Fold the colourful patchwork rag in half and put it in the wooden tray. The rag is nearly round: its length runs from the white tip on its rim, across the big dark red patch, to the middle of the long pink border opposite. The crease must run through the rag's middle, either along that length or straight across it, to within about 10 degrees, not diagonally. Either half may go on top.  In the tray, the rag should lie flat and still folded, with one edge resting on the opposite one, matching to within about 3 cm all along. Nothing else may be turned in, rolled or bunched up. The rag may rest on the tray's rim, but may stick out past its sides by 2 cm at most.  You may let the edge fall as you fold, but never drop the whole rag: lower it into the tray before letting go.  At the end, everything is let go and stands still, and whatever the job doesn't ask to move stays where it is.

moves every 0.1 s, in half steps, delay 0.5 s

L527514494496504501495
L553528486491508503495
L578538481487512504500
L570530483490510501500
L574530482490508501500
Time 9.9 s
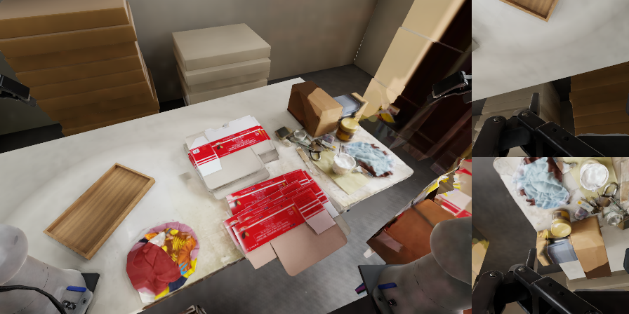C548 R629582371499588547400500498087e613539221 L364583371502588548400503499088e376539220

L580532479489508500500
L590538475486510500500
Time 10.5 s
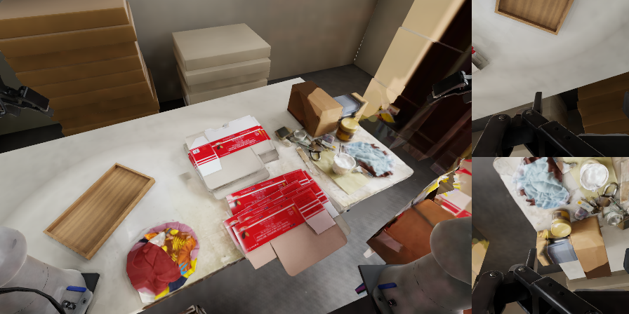C548 R629582371499588547400500498087e613539221 L375590368502591542400500506083e374539220

L571532482487506501500
L574532479487508501495
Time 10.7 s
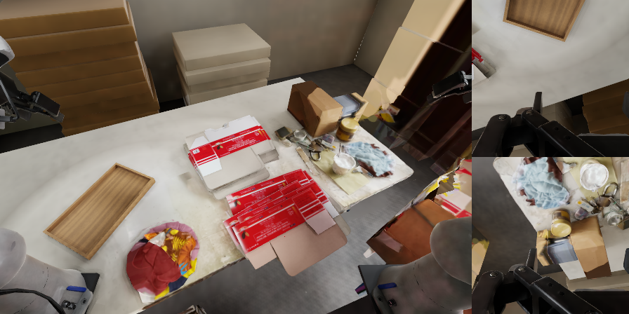C548 R629582371499588547400500498087e613539221 L380593366503592540400499509083e373539221

L577534479486508500495
L588540474484510501495
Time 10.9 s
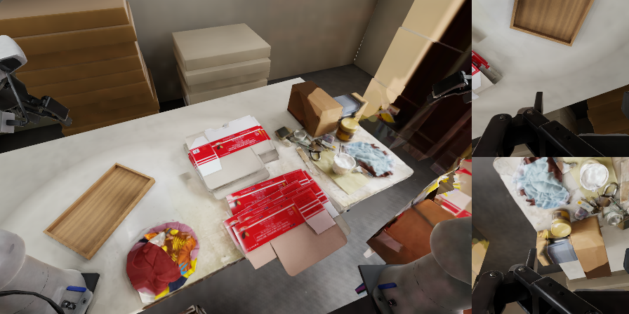C548 R629582371499588547400500498087e613539221 L385595365503593537401499511073e372538221

L571532479487506501500
L571534476486508502495
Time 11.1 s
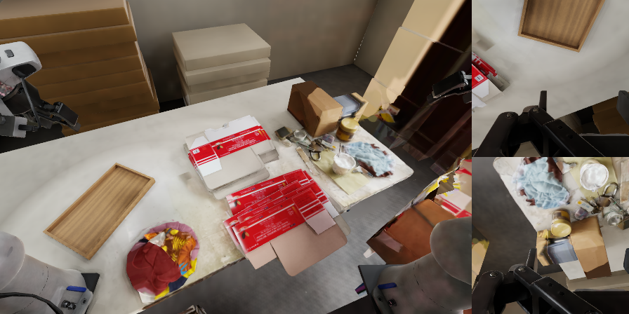C548 R629582371499588547400500498087e613539221 L391598364503594534401498515073e370537223

L574536473486508502495
L583538468484510501500
